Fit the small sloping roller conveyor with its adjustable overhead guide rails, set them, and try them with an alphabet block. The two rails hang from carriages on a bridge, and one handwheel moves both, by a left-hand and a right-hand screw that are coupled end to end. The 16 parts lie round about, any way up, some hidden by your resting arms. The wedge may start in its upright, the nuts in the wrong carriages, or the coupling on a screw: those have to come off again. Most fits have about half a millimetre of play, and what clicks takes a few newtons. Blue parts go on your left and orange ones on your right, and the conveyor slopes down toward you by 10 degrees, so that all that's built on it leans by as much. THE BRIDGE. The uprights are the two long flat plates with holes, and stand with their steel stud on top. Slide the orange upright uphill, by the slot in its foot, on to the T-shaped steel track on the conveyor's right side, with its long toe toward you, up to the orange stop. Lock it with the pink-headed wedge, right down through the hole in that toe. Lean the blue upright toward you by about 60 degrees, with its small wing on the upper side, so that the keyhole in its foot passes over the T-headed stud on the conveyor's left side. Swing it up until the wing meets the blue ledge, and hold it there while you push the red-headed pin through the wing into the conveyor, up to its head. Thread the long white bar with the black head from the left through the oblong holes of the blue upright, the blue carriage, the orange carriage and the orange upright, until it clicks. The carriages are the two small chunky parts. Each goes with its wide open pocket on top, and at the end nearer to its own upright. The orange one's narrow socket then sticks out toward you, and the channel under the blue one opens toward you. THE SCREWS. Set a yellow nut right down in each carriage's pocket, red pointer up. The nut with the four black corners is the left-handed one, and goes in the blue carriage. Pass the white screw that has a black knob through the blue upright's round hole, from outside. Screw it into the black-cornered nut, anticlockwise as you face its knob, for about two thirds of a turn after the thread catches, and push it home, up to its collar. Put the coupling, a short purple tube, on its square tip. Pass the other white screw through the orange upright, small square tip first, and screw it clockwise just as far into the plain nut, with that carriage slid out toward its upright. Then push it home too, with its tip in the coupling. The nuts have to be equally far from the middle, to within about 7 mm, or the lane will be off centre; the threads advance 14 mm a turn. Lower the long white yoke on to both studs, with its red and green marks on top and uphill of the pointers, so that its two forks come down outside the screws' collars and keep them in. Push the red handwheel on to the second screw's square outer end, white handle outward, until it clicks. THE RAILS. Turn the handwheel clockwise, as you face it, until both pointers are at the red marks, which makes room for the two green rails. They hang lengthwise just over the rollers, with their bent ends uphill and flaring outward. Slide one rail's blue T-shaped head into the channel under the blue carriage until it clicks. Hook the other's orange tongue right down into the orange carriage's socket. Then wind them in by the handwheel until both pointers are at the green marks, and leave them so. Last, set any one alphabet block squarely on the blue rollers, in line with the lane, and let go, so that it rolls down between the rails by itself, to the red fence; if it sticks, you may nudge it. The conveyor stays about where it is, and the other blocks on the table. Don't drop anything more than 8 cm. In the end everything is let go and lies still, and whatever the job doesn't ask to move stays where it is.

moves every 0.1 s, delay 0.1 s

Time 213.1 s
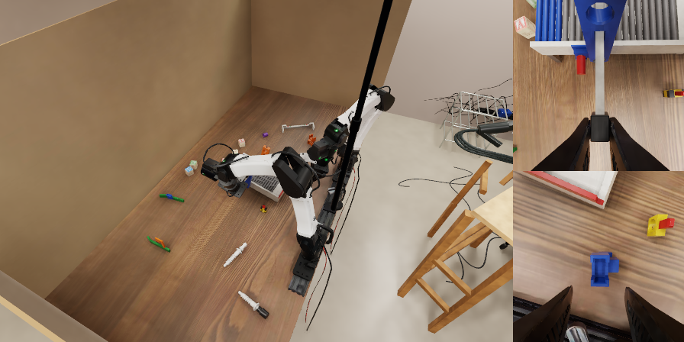C546 R562744482476597504515499599051 L479730454514586549584516448016

R498511501
R498510501
R499510502
R499509502
R499508501500501499500
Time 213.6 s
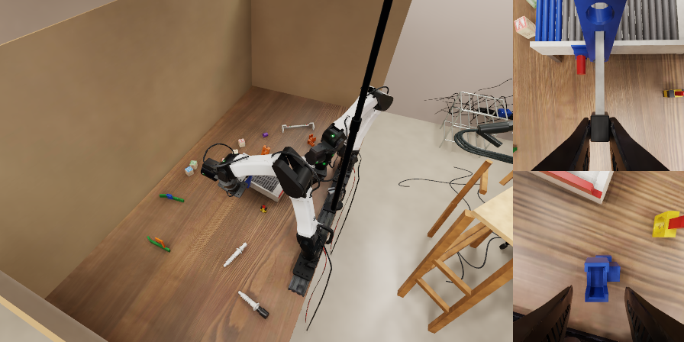C546 R561749483476597505514499599051 L479730454514586549584516448016

R500507500
R499502499499500500500
R499498499498500501500
R499497498498500502481
R499497498499500502481
